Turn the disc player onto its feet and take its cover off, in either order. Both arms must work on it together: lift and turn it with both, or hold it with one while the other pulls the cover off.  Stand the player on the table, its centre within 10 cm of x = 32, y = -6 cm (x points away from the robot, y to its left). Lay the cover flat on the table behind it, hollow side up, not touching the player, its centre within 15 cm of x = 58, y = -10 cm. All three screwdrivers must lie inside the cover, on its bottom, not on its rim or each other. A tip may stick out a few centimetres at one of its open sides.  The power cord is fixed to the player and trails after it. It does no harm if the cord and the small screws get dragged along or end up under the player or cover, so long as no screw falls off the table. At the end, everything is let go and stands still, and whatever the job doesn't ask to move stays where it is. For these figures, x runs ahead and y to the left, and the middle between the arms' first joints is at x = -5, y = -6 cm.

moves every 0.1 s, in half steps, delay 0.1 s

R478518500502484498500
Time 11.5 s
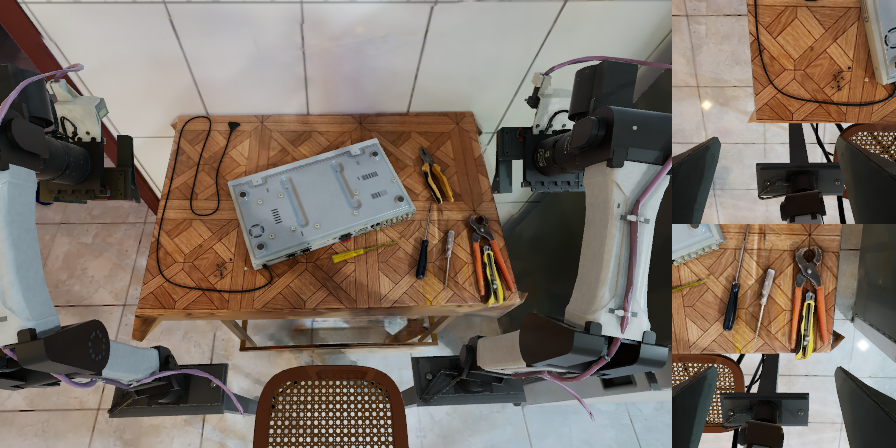C562 R585633343499587550600500502087 L407635337499589546600500503087

R454536500504466498500
R435546496506452497492
R427542491510446497492
R423538491512444497491
R423538491510442497495
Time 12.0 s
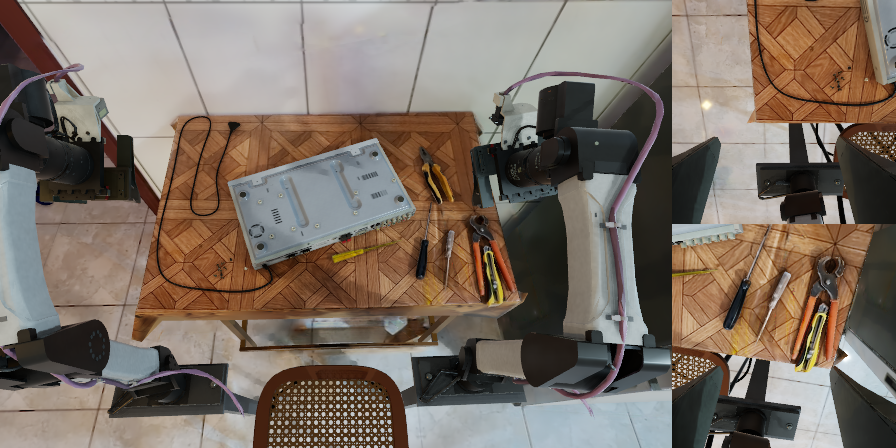C562 R575644344489586549596497527078 L407635337499589546600500503087

R423542491508442499493
R425544493508442499495
R423542491510442499493
R423540491510442499495
R423540489510442499493
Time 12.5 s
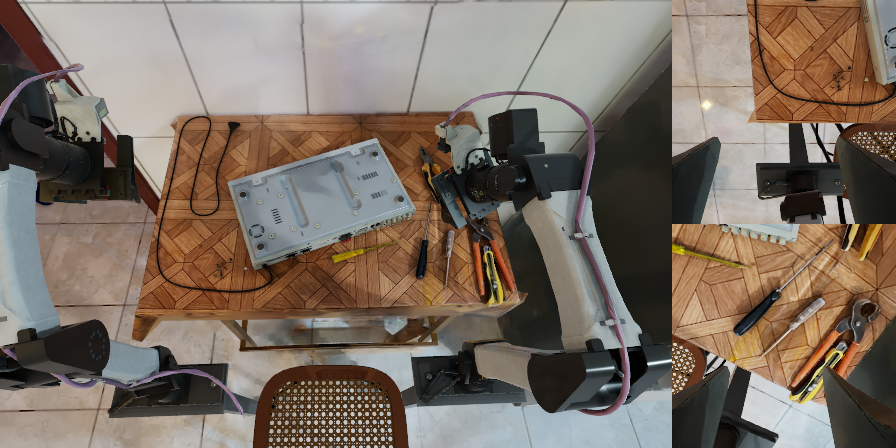C562 R560656344474586545580494559067 L407635337499589546600500503087

R423542491510442501500
R423542491510440501493
R425542491510440501500
R423544491508440499493
R423548491506440499500
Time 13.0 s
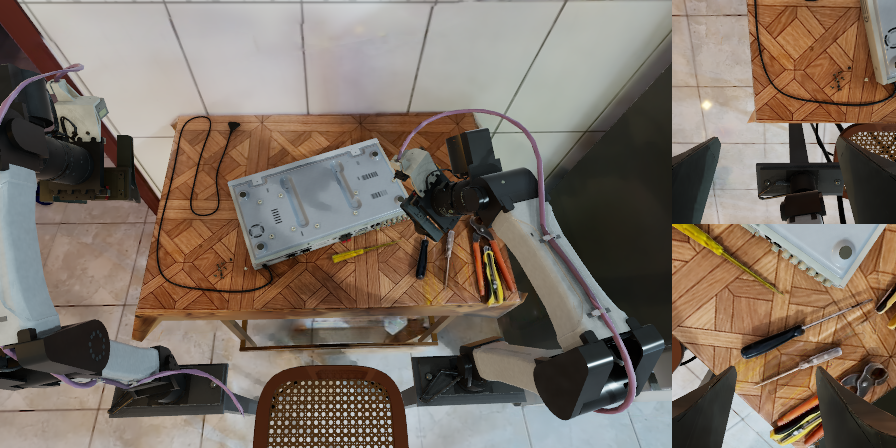C562 R546665343460584537554488583057 L407635337499589546600500503087

R423554491504440500494
R423556491504440500500
R423556489506440499493
R423554489506440499495
R422556487504440500493
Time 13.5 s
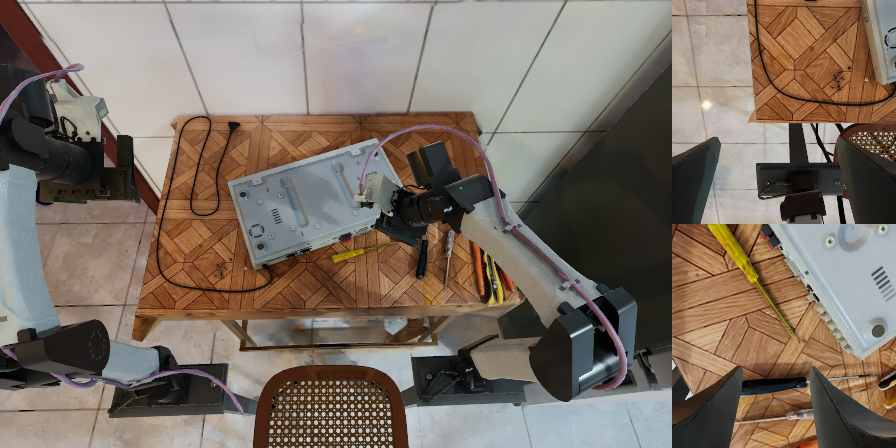C562 R532677343452584524520484597047 L407635337499589546600500503087

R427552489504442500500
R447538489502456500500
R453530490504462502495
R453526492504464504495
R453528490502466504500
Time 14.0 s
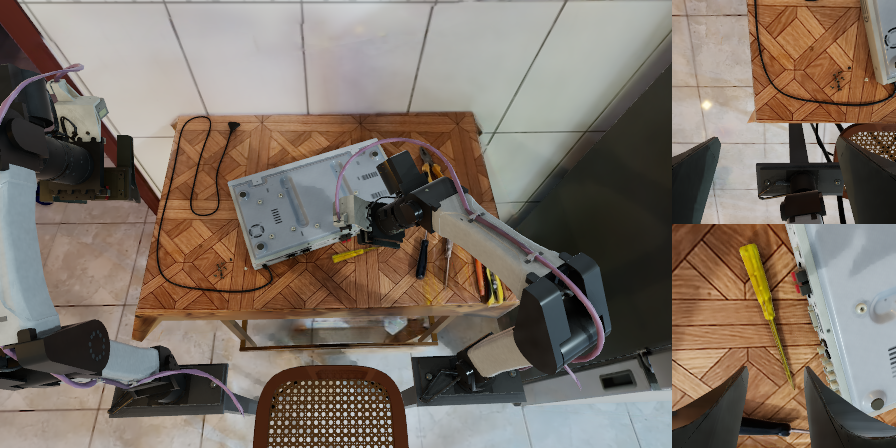C562 R523685343449585512493482598038 L407635337499589546600500503087

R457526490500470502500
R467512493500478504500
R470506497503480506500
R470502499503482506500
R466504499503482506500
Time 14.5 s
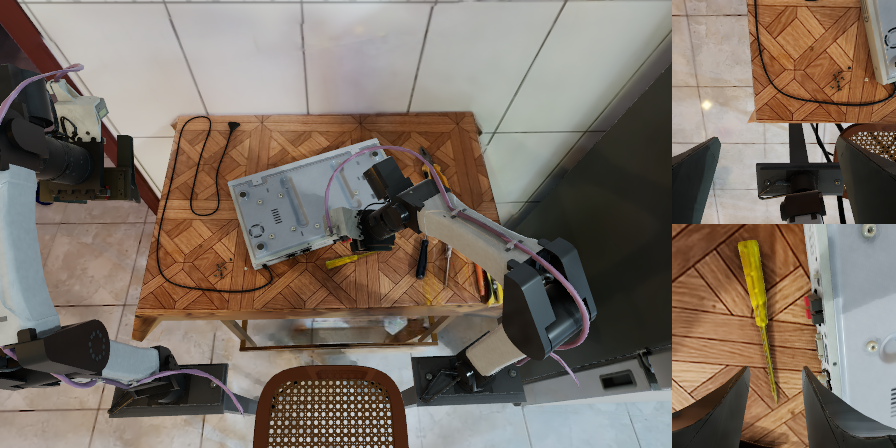C562 R519690342449586506481482597038 L407635337499589546600500503087

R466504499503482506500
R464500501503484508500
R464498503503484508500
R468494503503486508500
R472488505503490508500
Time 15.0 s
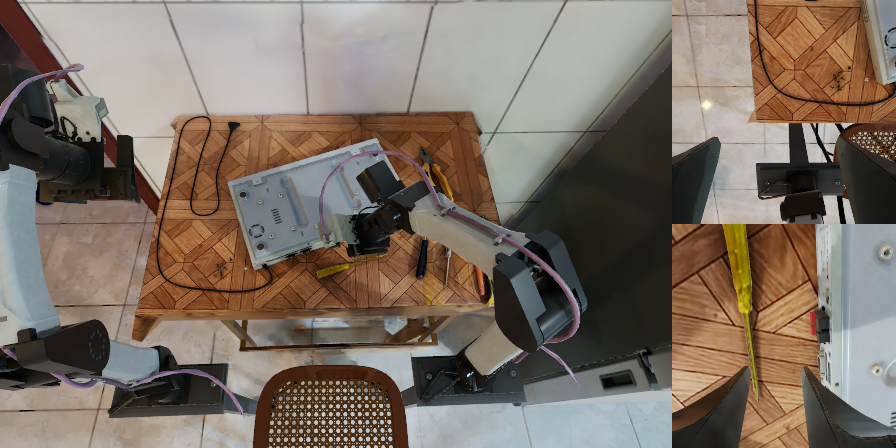C562 R517693341450587501473483595038 L407635337499589546600500503087

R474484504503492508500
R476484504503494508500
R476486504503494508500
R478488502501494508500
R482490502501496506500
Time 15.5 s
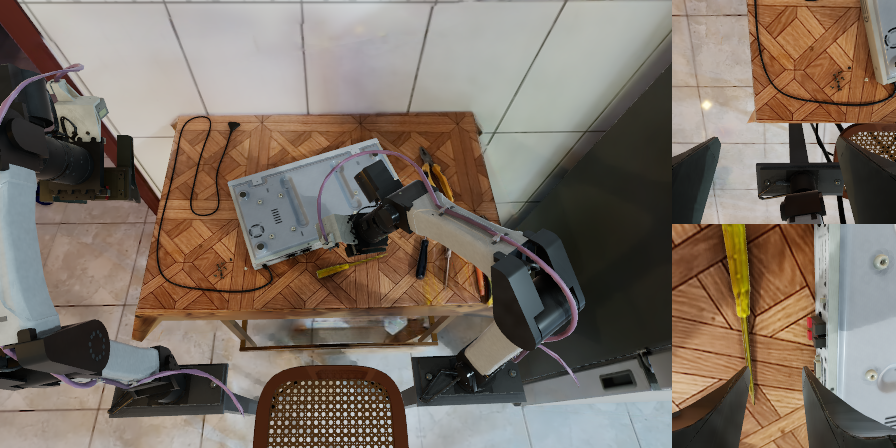C562 R515692341449586501472482594038 L407635337499589546600500503087

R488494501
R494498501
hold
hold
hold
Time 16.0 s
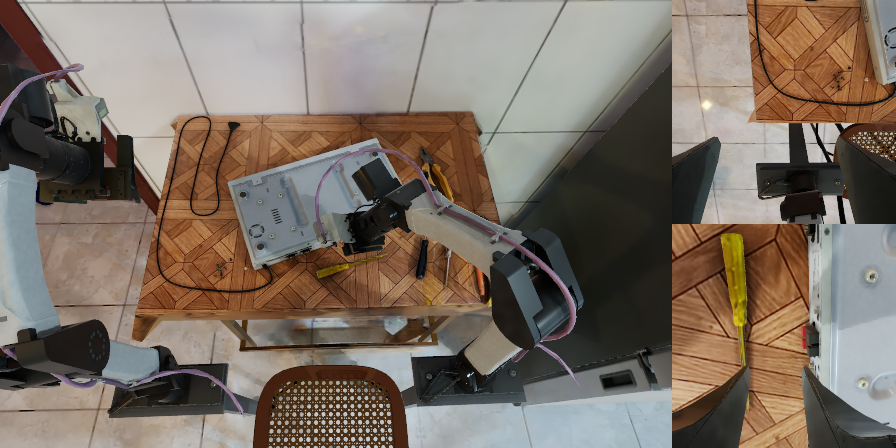C562 R514691341447585501471481594038 L407635337499589546600500503087

hold
R478502482490498497500
R456506462479498492500
R442514445469498489500
R442522439465502489500
R464536457473506493500
R485548473481506494500
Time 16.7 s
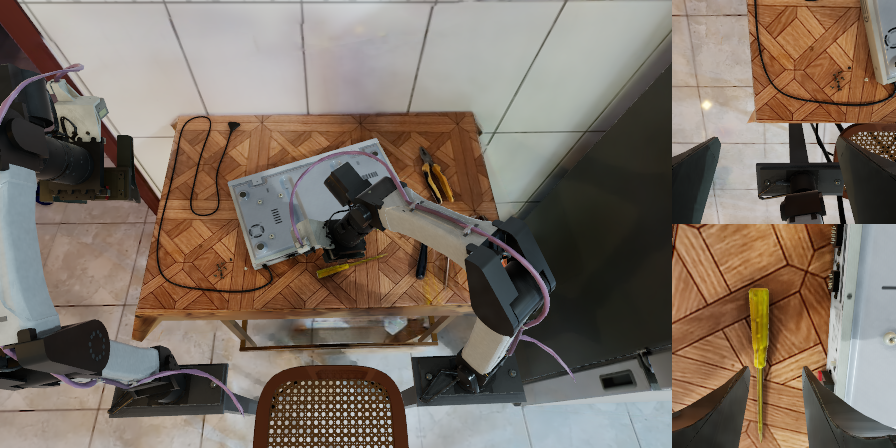C562 R502694333452586486466496594038 L407635337499589546600500503087

R501562486489506495500
R509576487491506495500
R518574478489504493500
R520564476489504491500
R518540480491504495500
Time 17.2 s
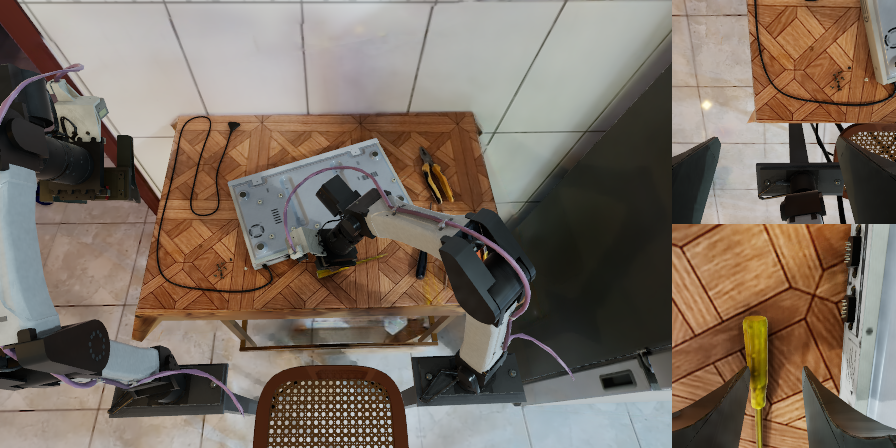C562 R500704334450585486467496594038 L407635337499589546600500503087

R520534480491504493500
R518524482493502493500
R517518484493502495500
R517518484493502495500
R517518484493502495500
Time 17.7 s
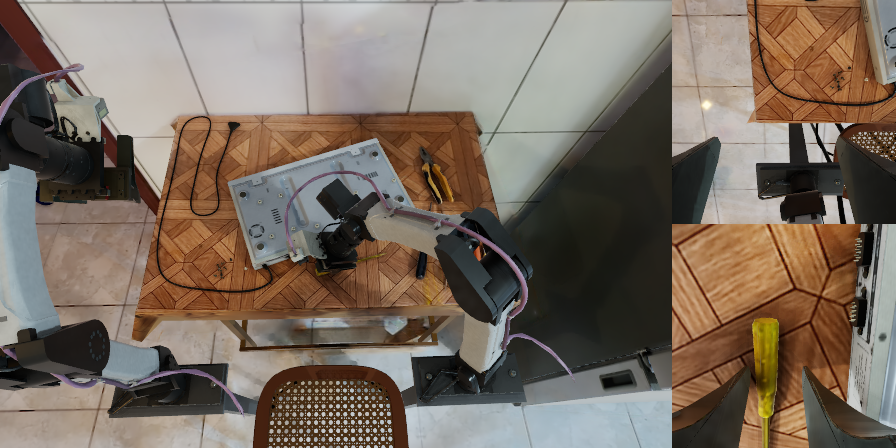C562 R501706333451586485467498594038 L407635337499589546600500503087

R513514487495502494469
R511512489496502496469
R511510493498502496483
R512510495497502494492
R512510495497502494492
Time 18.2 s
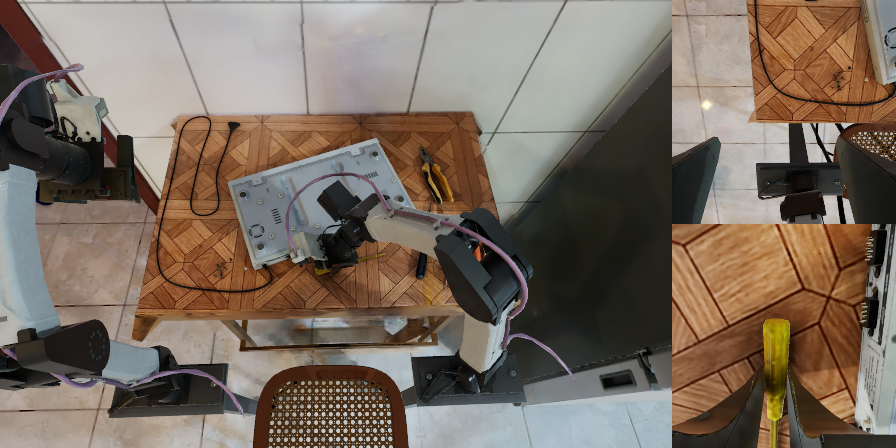C562 R501707332451586484468499595016 L407635337499589546600500503087

R512510495497502494492
R512474495
R512438495
R506420501
R492408517511502505490
R490406519513502509490
R493408515511502507490
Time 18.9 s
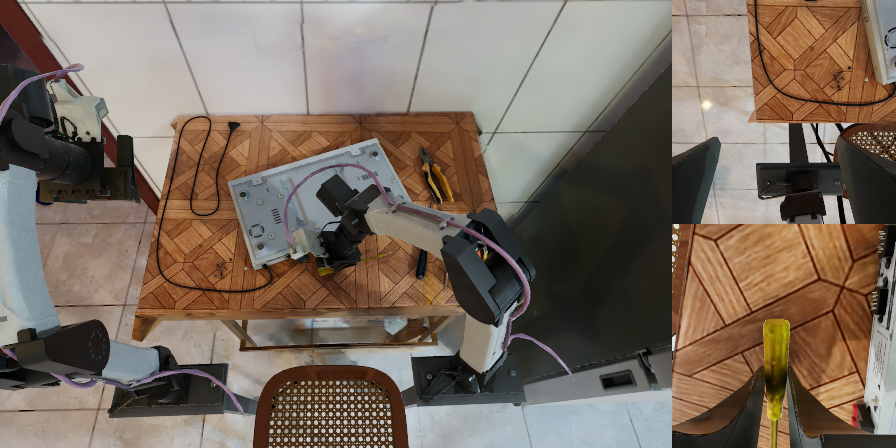C562 R503699330455587480468505595016 L407635337499589546600500503087

R495428513511502505490
R495448513511502507490
R499460508509502505490
R501464506508502503490
R501464506508502503490
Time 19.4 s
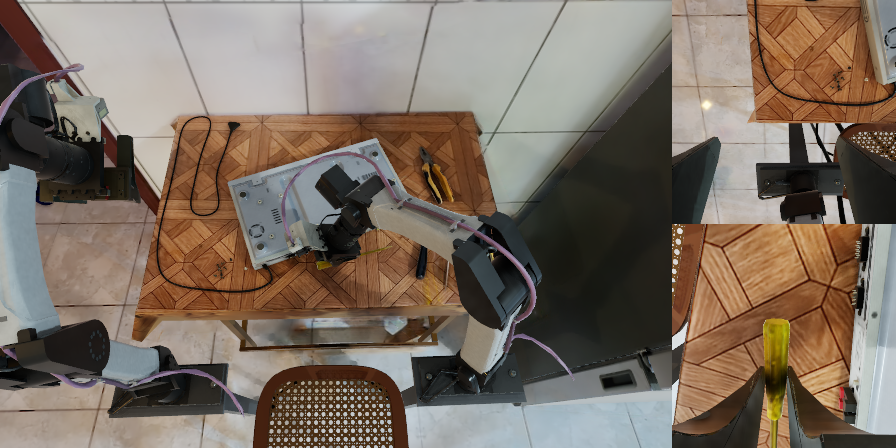C562 R502694331454587480468504595016 L407635337499589546600500503087

R499464508508502503490
R499470508506502503490
R499482506
R500494502
hold
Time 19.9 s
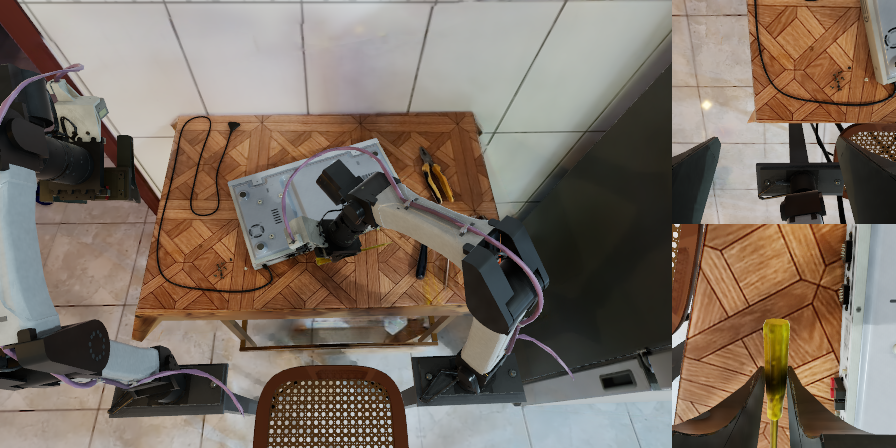C562 R502690332452586484469501595016 L407635337499589546600500503087

hold
hold
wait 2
R515502515500506500490 L518518516503500494500
R529502527500514500490 L533538533507498485500
R540502536500520500490 L548550542508496479500
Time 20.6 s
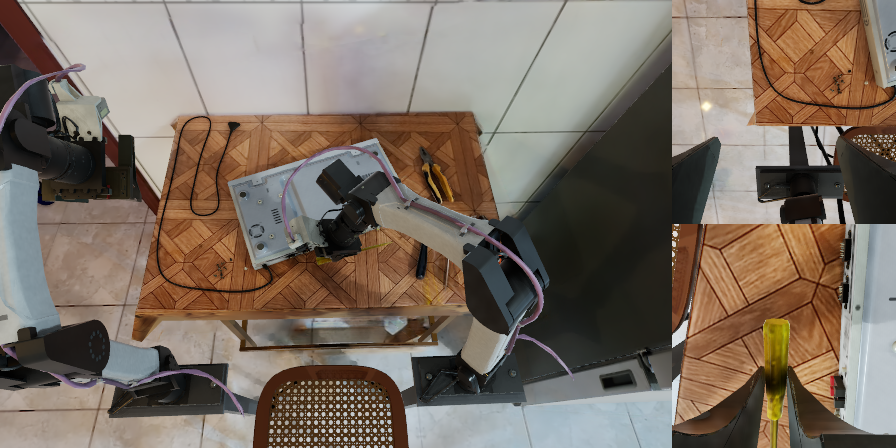C562 R503690333452586484470501595016 L408638341500588547600499503087

R550502543500526500490 L561548532509496473500
R552502541500526500490 L567542526511496471500
R552508539498526498490 L570540521509496471500
R552512537498526498490 L572542517509496469500
R552514539498526498490 L574546513507496469500
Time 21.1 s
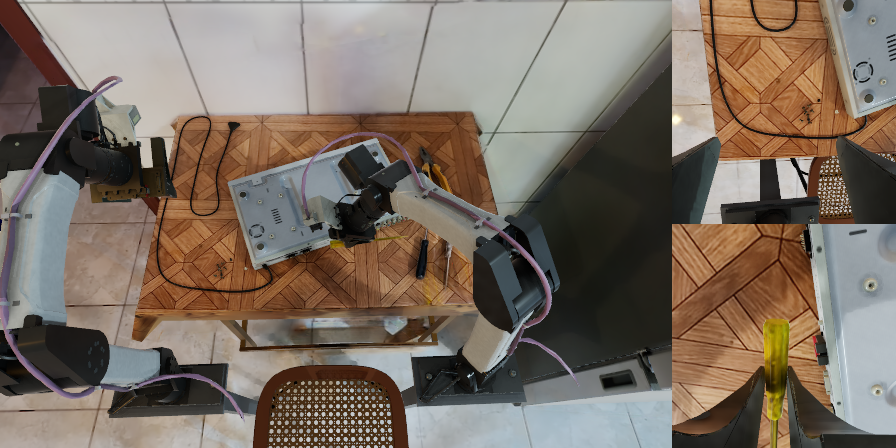C562 R511688342450586493486500599016 L419652349511585552599485504087

R554514537498526498490 L573548507505498467500
R554512537498526498490 L574546501505498467500
R552512537498526498490 L576546497505498467500
R552512539498526500490 L575544491503498468500
R550512539498526500490 L575544485503500468500
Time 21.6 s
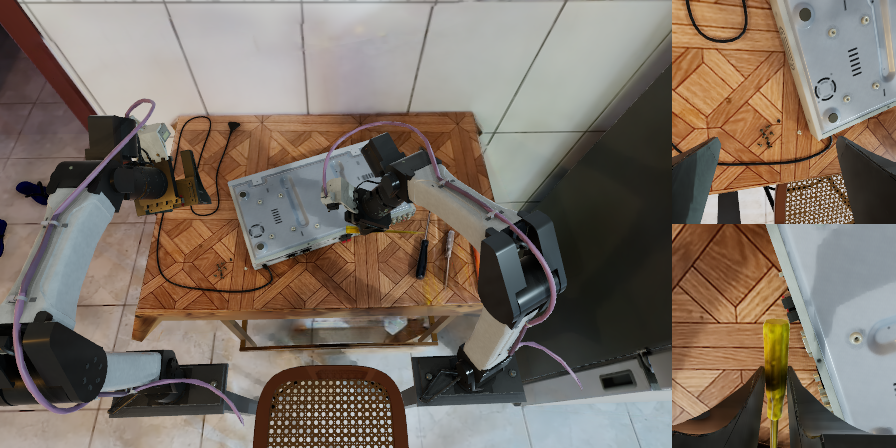C562 R520688351450586501503500600016 L432665352524581554595468505087

R550512541498526500490 L574546479501500466500
R548512542498526500490 L574546475499500466500
R549512546498526500490 L571544469497502466500
R547512548498526498490 L571542463497502466500
R547514550500526498490 L569540461497502468500
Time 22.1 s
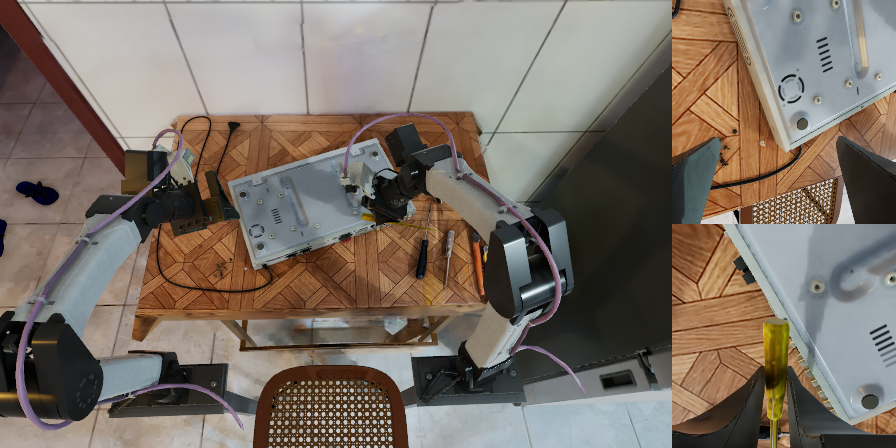C562 R530687358450586510520500598016 L444679348538575554588452505087

R554518557498530498490 L559530462497502472500
R562524562496534498490 L549520465496502476500
R569526570496538498490 L539514468496502478500
R571524569496538498490 L537512470498502478500
R569524570494538499490 L528504477500502484500
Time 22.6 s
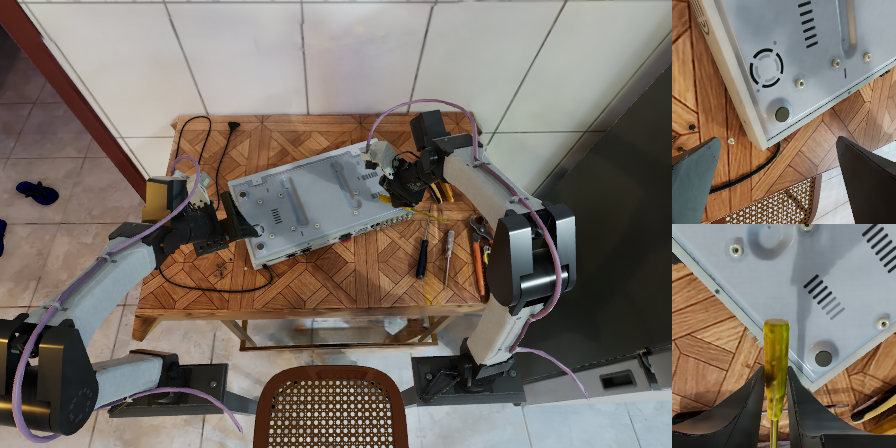C562 R541686370453586522540499592016 L453687342547571552581442506087

R569524570494538501490 L521494484501502488500
R571526568494540501490 L514486495503502492500
R573528565494540499490 L510484497503504494500
R573526567494540499490 L510486497504504496500
R573526567496540498490 L508486497504504496500
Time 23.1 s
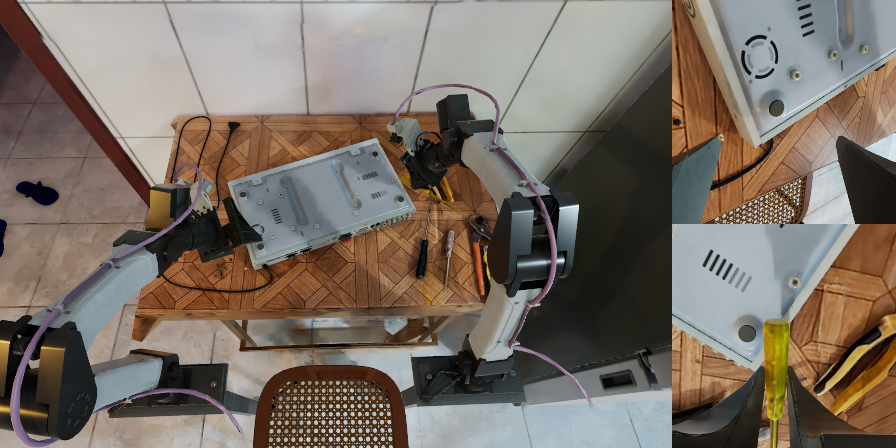C562 R554686383460586532562499579016 L454688341550570551579439507087

R575528565494540501490 L506488497
R575530565494540501490 L504492500
R575530565494540501490 L502496500
R574532563492540499490
R576534561492542499490
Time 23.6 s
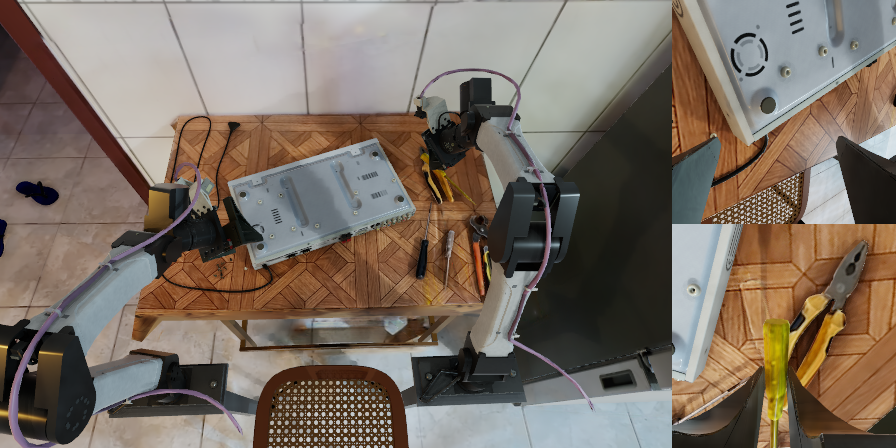C562 R567685397469585542579499562016 L455686340552569551578438505087

R578536559492542501490
R580536557490542501490
R580536557490542501490
R578542559492542501490
R578548557492542501490
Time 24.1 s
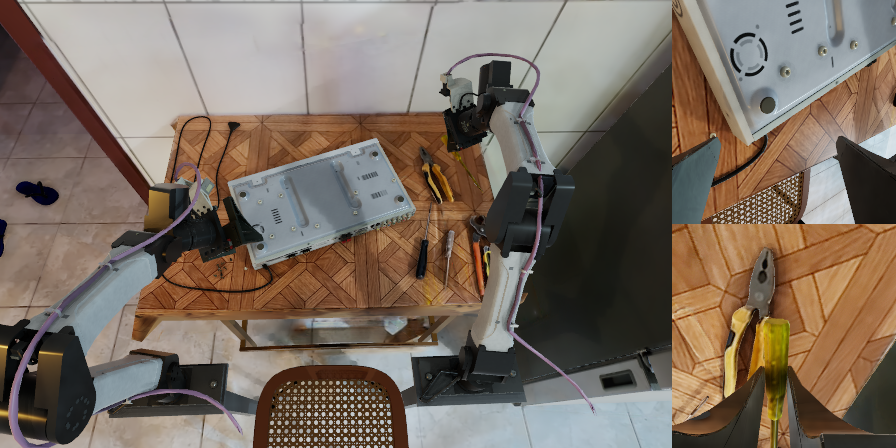C562 R581684410479585549592499540016 L455686340552569551578438505087

R562578540490534501490
R549606525490524499490
R536620515490518499490
R524610502490512499490
R519600490486508501490
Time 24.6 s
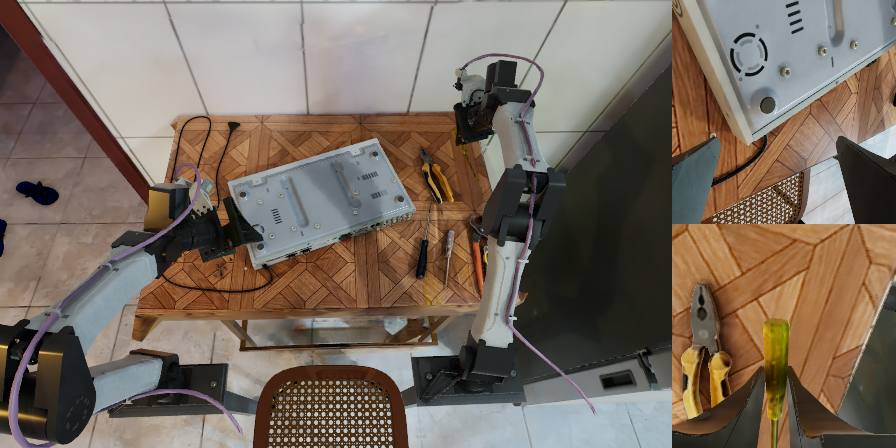C562 R588693418487584553596499527016 L455686340552569551578438505087

R517598486486506501490
R517600490488504499490
R517602486488504499490
R516600482486504499490
R516584482486504501514
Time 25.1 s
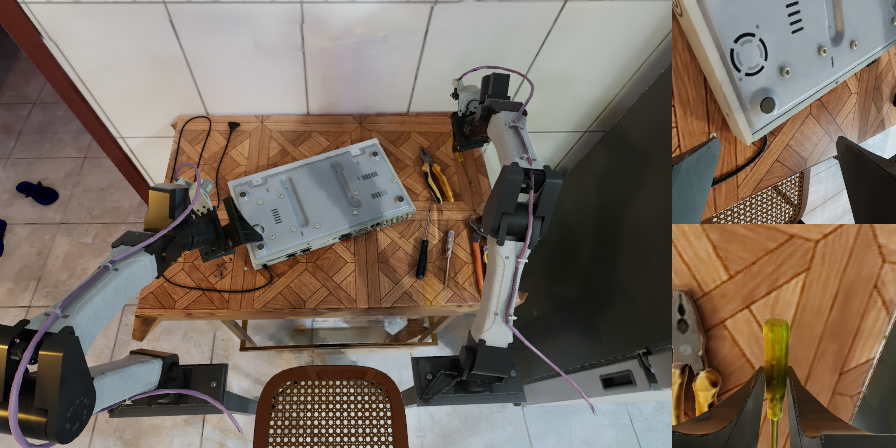C562 R588701418487584552597499526016 L455686340552569551578438505087

R517572484488504501513
R517562486490504499511
R515562485488504499500
R515560485488504501500
R515558485490504501500
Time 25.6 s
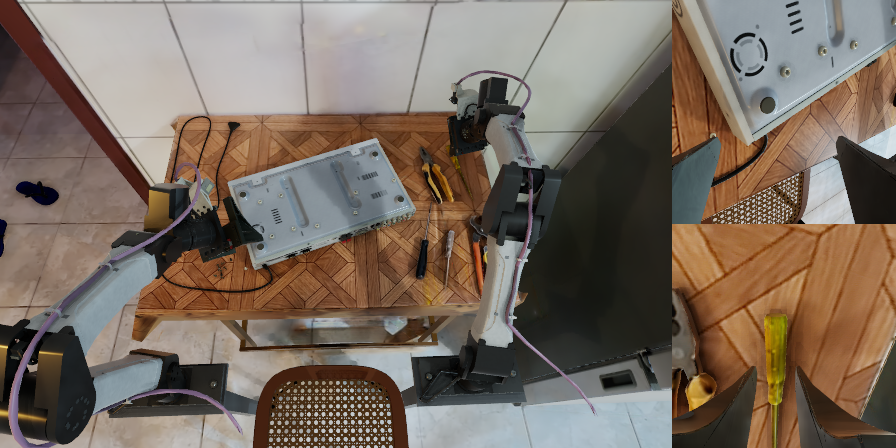C562 R588703418487585552597499526028 L455686340552569551578438505087

R513524485490504501500
R509478487492502499500
R504428498
R503426514506500497500
R489420511508494503506
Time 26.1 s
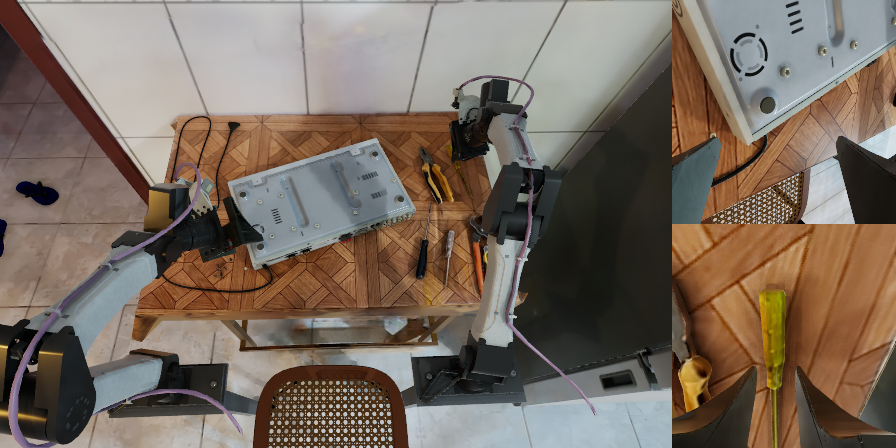C562 R590700415488588546597501524028 L455686340552569551578438505087

R473424493503490508506
R467424491503486510500
R446430485506478518508
R429438477506472524508
R418444458503466528513
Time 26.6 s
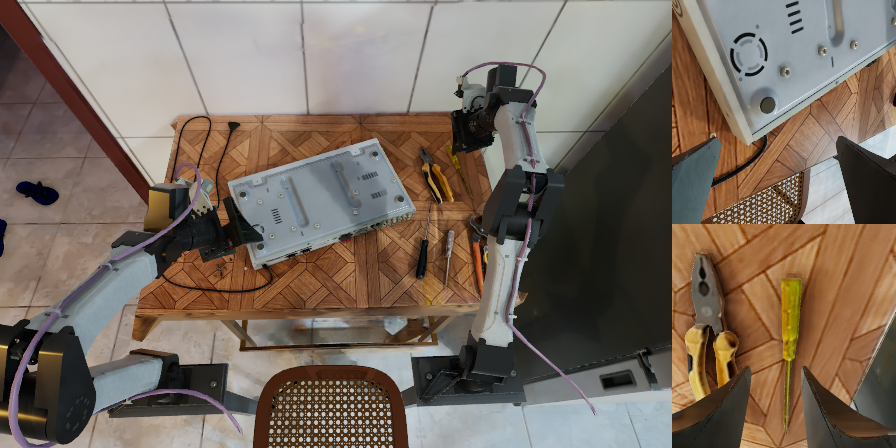C562 R586694411479589542595509528041 L455686340552569551578438505087

R408430447503464530509
R402416447509462531512
R400412447511462533508
R402420441511464533512
R405430437509466533508
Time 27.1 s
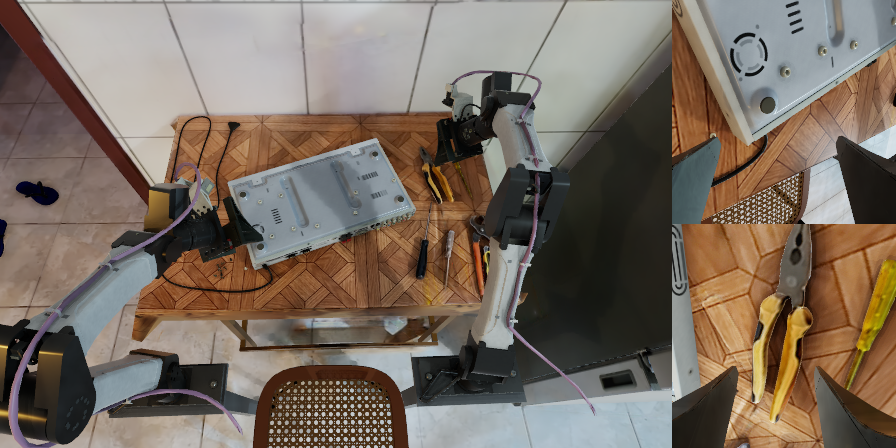C562 R572691400457585531586528542060 L455686340552569551578438505087

R409440434509466535513
R412444438511468535509
R418450440513470535515
R427454447515474531510
R435456454515476527506
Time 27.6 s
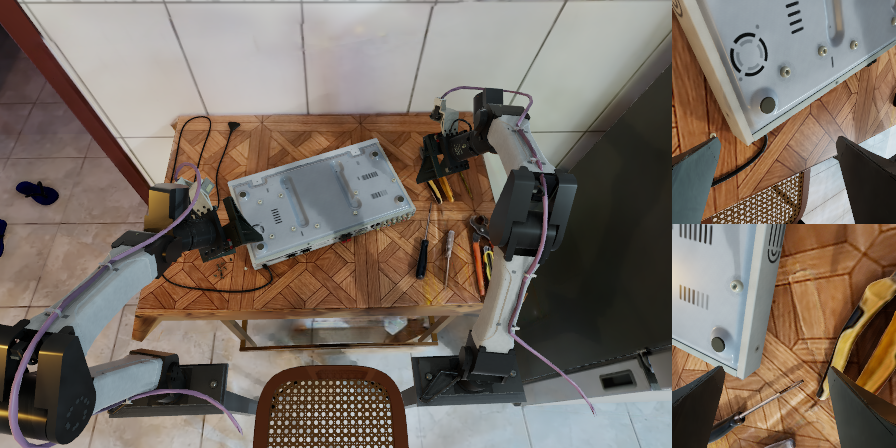C562 R560691386438576521573545552082 L455686340552569551578438505087

R446458463514480523500
R453458470516482521500
R459456476516484517500
R462454480515486515500
R466454483515488515500
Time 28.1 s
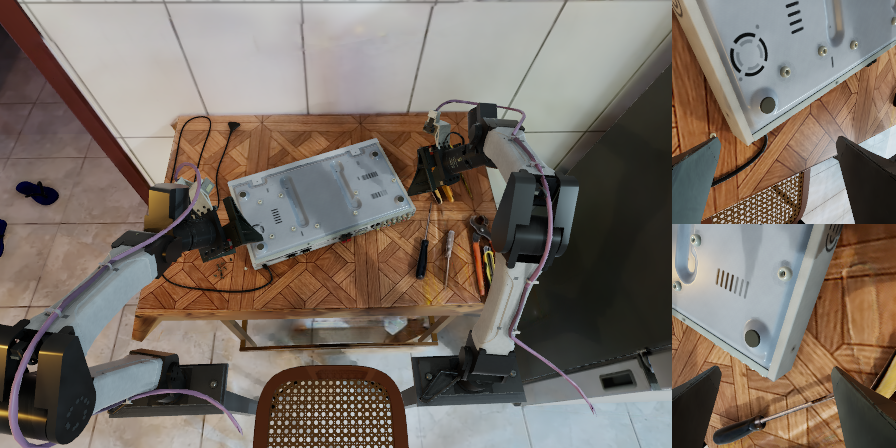C562 R554692380430570517565552556082 L455686340552569551578438505087

R468456485515488513500
R468458485515488513500
R468458485515488511500
R471456487515490511500
R475456492517490508500
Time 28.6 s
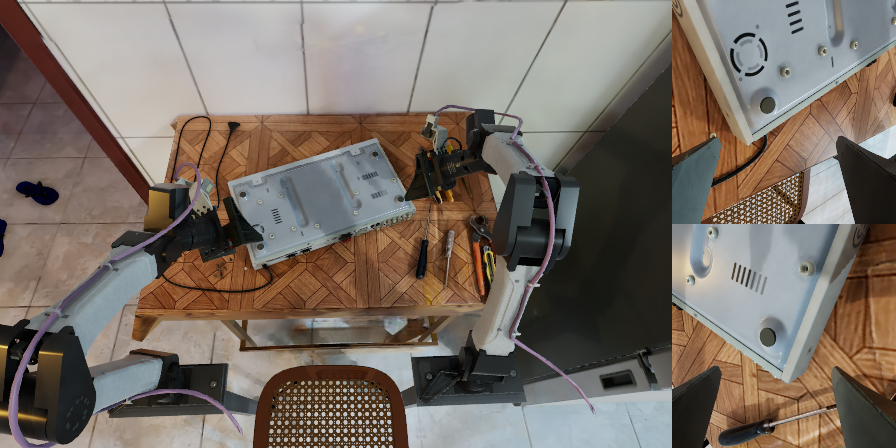C562 R552692377427567515562554557082 L455686340552569551578438505087

R478454498517492508500
R480456500515492507500
R480456500515492507500
R482456500515492507500
R484462500513494505500
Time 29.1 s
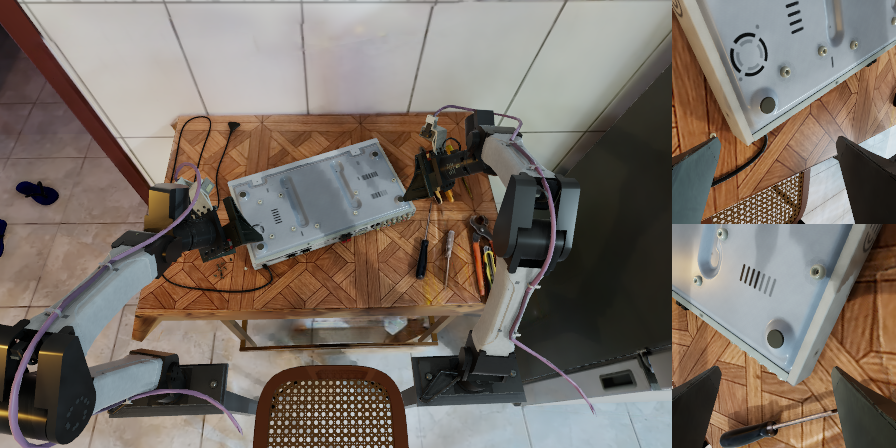C562 R551689377425565517560553560082 L455686340552569551578438505087

R490476499508496503500
R494492499
hold
R500506498
R502506500
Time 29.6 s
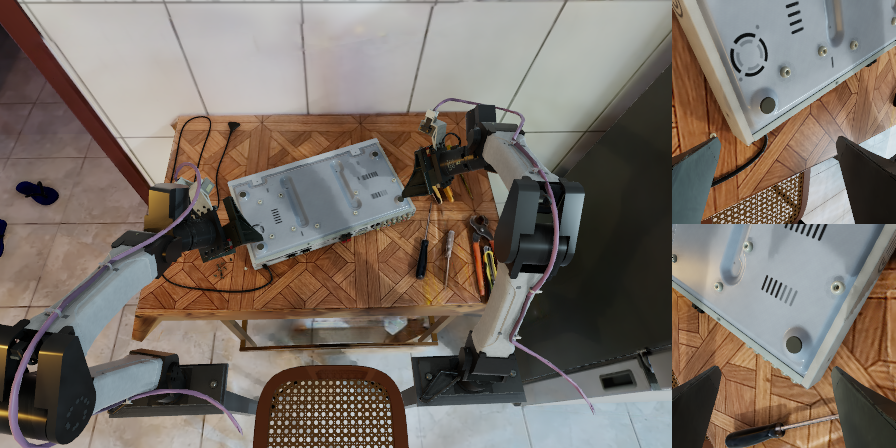C562 R549686377424563518557552563082 L455686340552569551578438505087

hold
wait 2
R502522498 L506518501
R502542496 L512538501
R501558490494502499500 L516560496
R501562488494502499500 L516590480488500501500
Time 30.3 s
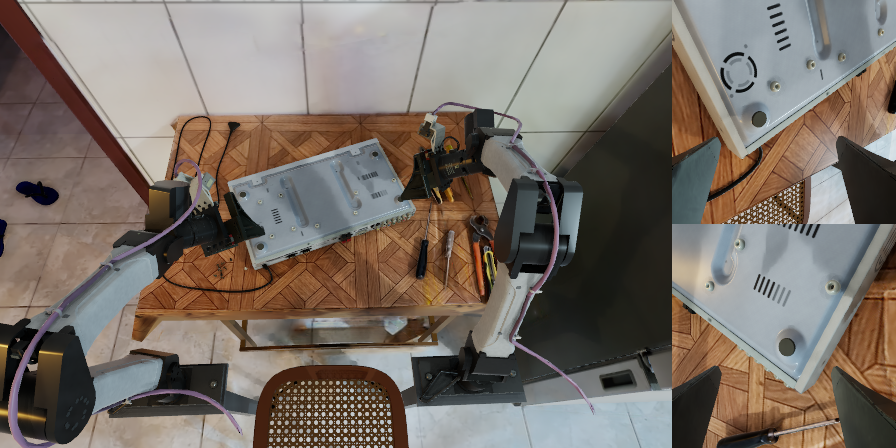C562 R549690376424562519557551564082 L457685344553564556577437499087

R491560487492502499500 L518596476482498502500
R480560484490502499500 L520586480482498502500
R483544486490502499500 L512566481484498504500
R491532487488502499500 L504556476484498504500
R499524490488504499500 L499556470482500504500
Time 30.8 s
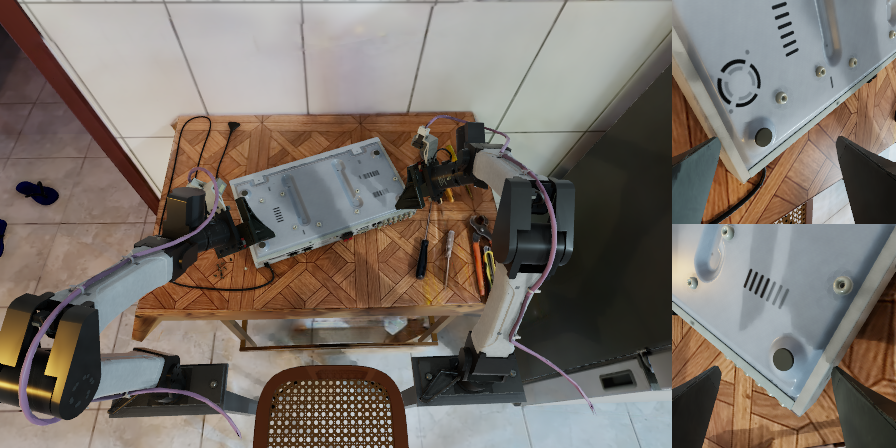C562 R547697375424562519557549566082 L461691346553563557577436500087

R499522492488502499500 L501556470482502504500
R499522490488502499500 L501556468482502504500
R499522492488502499500 L501556468482502504500
R478516482486500505500 L515548470484504500500
R459508474485496511500 L530538473486508497500
R438496462482492522500 L543526472487514491500
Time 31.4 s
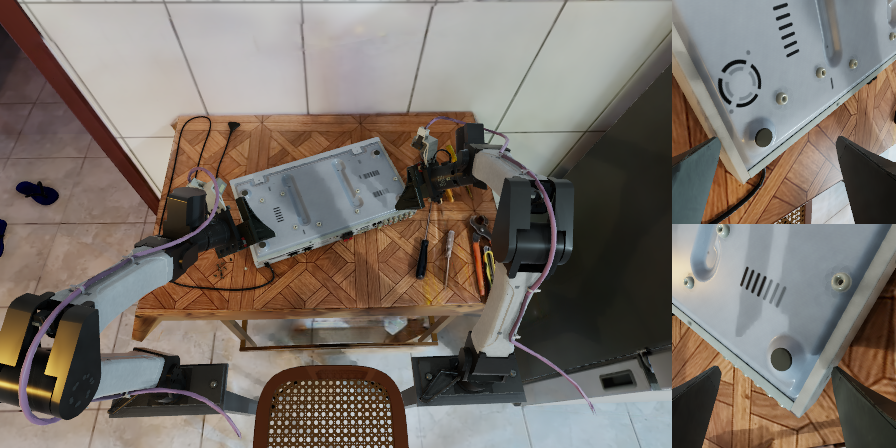C562 R547698375425563520558550564082 L461691346552563557577436501087

R419486448479486530500 L555514469488520483500
R412474444479484534500 L557504470490522481500
R406464443482480538500 L560496472492524479500
R403462429480484540500 L553494469496536478500
R399460415474488543500 L547494463502546478500
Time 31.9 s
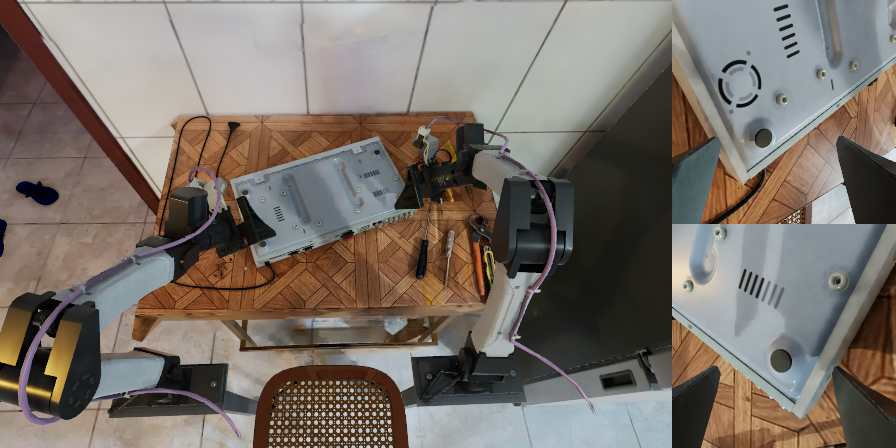C562 R547698376425563521560550563084 L461691346552563558577436501087

R394460402470488543500 L537494462506552477500
R396460404468486543500 L537494464504546478500
R392458398466486543500 L533494465504546480500
R395458408468484545500 L539494464502542480500
R391458396466484545500 L531492465504546478500
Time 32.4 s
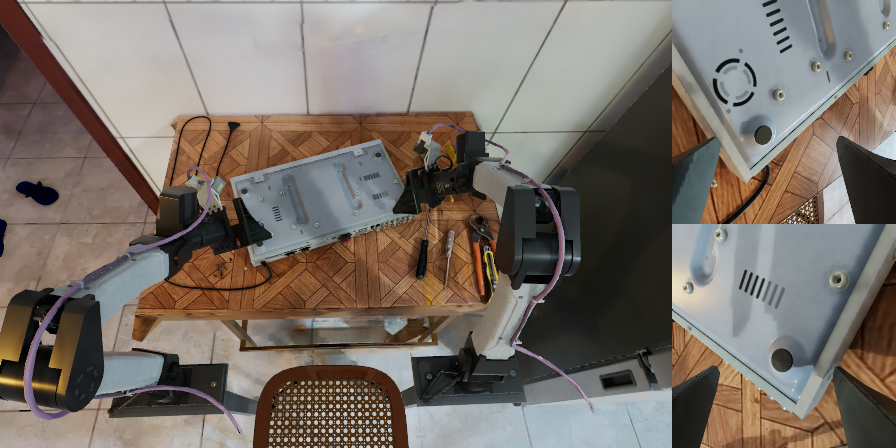C562 R546698372426562526563550559085 L458691346560559554575435488087

R394458404468482545500 L537492464502542478500
R397458409468478545500 L541492466500536480500
R394456402468480547500 L537490464502540478500
R394456406470478547500 L539490464500538478500
R397456408468476545500 L543490464498536478500
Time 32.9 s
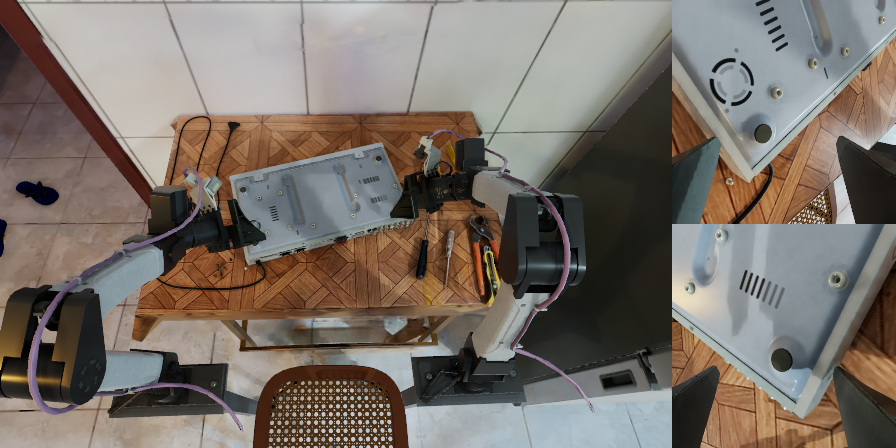C562 R544698368426561529565552555085 L455691346564557552574435480087

R394456400470478547500 L537488464502542476500
R396456402472478547500 L539488464500540476500
R396456404470476545500 L543488464500536476500
R396456400468476547500 L539488462503542474500
R398454403472474547500 L542488460499542472500
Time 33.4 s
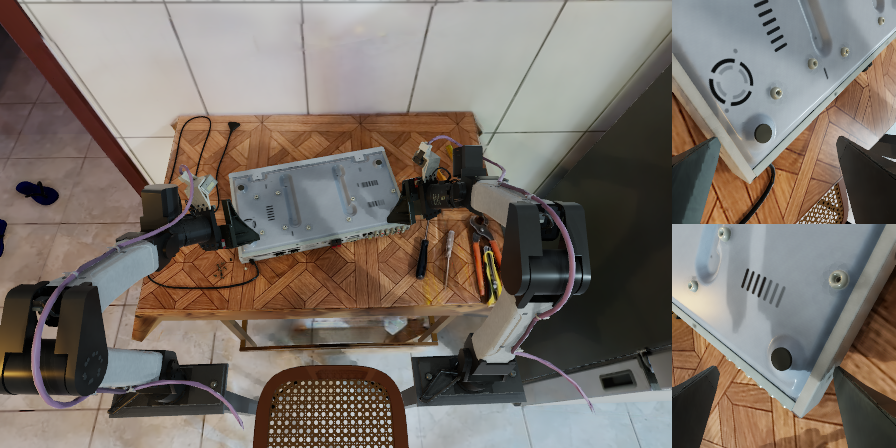C562 R542697365426560531566554553085 L453691347566555551573436474087

R393454390470476547500 L532486461503546470500
R398454399472474547500 L542486458501542472500
R397454391472474547500 L538486456503544470500
R402454403474474547500 L546486455499542468500
R406454405474472545500 L550484455497540468500
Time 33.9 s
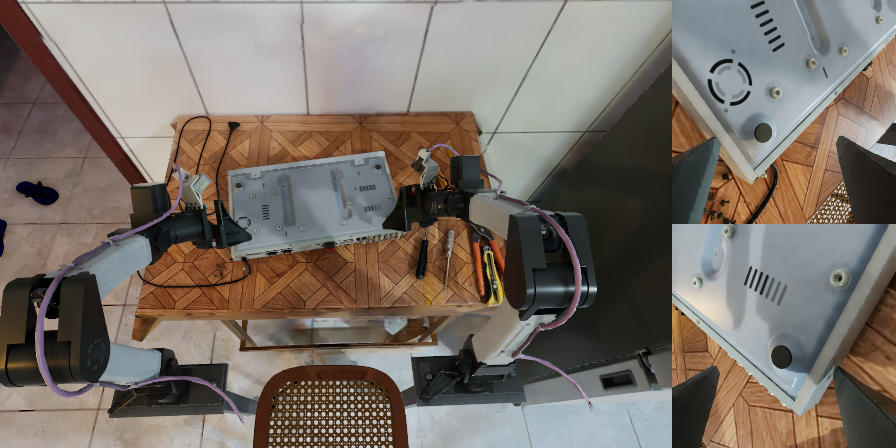C562 R539697360426558533566556549085 L448691348570553549571438466087

R406456403474472543500 L548486455499540466500
R406456399476472543500 L542486456499542464500
R406456401478472542500 L544486456499540464500
R408456402478472542500 L544486456499540466500
R411456406478472540500 L548488455497538466500
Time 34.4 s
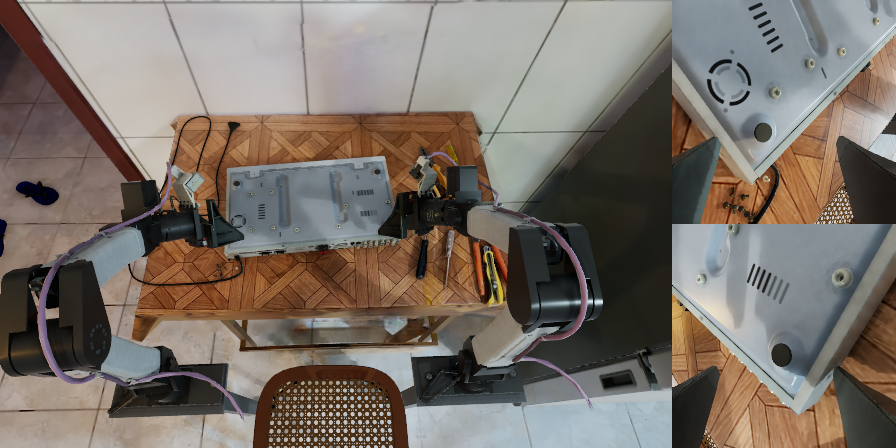C562 R537697356425557535566558547085 L445691348573551546568438460087

R413456406478472540500 L546488455497536464500
R417456414480470538500 L552488455497534464500
R419456413484468538500 L552488455492532463500
R419454415488466537500 L550490453488530461500
R419454413488466537500 L550490453486528461500
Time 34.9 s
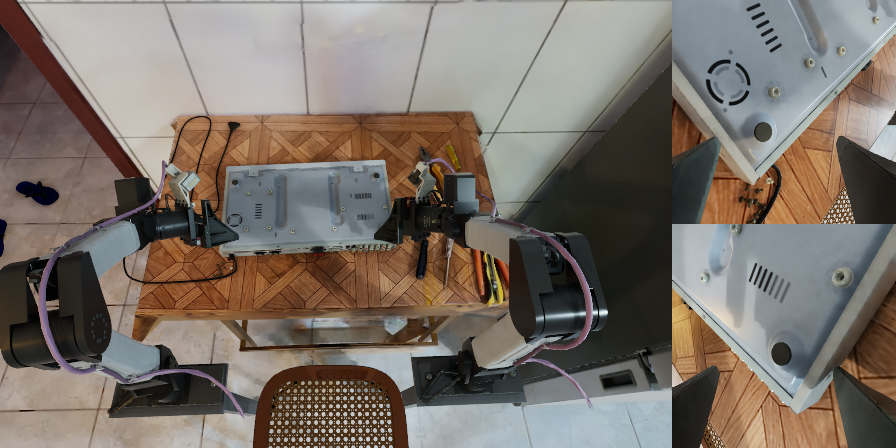C562 R534697352425555537567560545085 L442691349575549544566439456087

R422454419487466535500 L554490453486526461500
R426454425485466536500 L558490452486526463500
R429454431485464536500 L560492452486526463500
R429454431487464535500 L562490452486526463500
R429454431487464535500 L562490452486524463500
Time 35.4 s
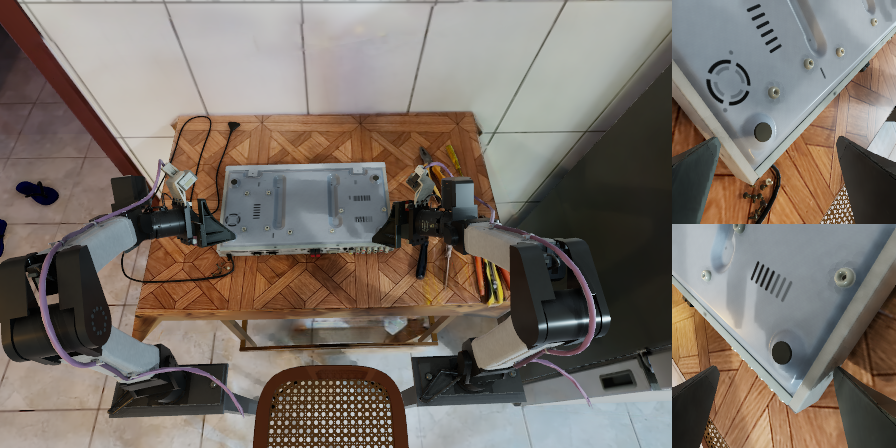C562 R533697351425555538566560545085 L441691349576549543565438455087

R429454431487464535500 L562492452486524463500
R429454431487464535500 L562492452486524463500
R429454431487464535500 L562492452486524463500
R449466449489472527500 L547494465485516473500
R469478467490480519500 L530496479485510485500
R482486482491484513500 L517496490483504494500
R496492496493490507500 L510498499486500499500
R505498512498496502500 L501506506490498503500
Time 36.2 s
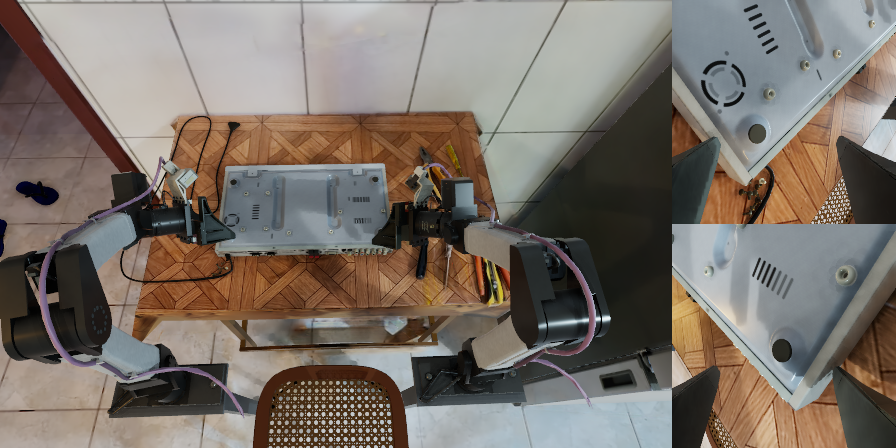C562 R533697349423555533564563544084 L442690349576551541565437458087

R509500513 L494522499492496503500
R509498513 L495534488492498501500
R507492511506498501500 L498540480492500499500
R509492511506498501500 L501544474490500497500
R509492511 L503546470490500497500
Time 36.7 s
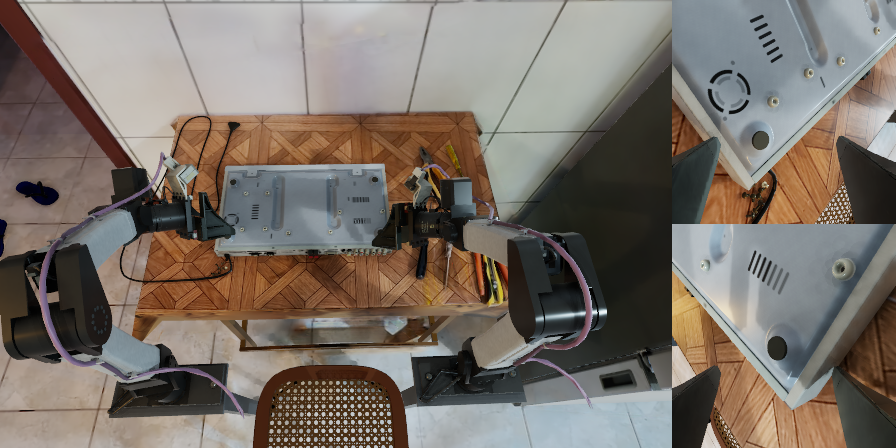C562 R533698349423555532564564543083 L441690351574552542567439458087

R509494511 L501548468487502495500
R511496513 L501548468487502495500
R511496511 L501550466487502495500
R511496511 L503552464487502495500
R511494513 L505550463485502495500
